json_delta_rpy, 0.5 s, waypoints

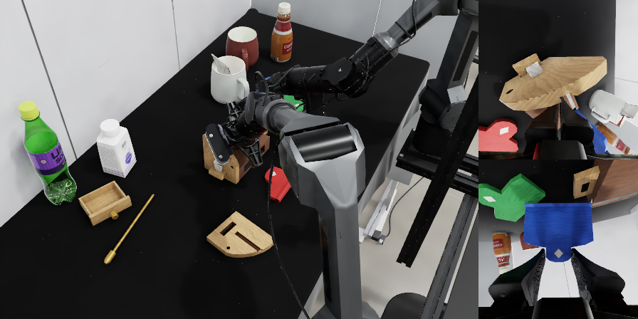R 359 -178 120, 84 -19 -50, 31 94 17, 43. L 371 -29 51, 45 -29 -84, 71 -46 54, 0. Camera -2 635 787, 33 -61 -72, -88 -48 0

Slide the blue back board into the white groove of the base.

{"right": {"position": {"x": -1.3, "y": 5.2, "z": -2.9}, "rotation": {"roll": -0.2, "pitch": 0.5, "yaw": -0.1}, "grip": 0.00}, "left": {"position": {"x": -5.2, "y": 3.1, "z": -13.6}, "rotation": {"roll": 1.5, "pitch": 1.7, "yaw": 0.0}}}
